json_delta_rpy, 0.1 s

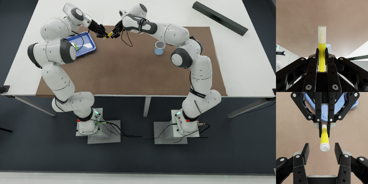R 583 204 226, 3 71 -71, 100 -7 -2, 55. L 593 253 200, -6 -71 -71, 100 -8 0, 15. Camera -318 -5 1105, 41 0 -91, 0 -100 0

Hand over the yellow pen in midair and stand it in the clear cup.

{"right": {"position": {"x": 0.0, "y": -0.4, "z": 0.5}}, "left": {"grip": 0.01}}
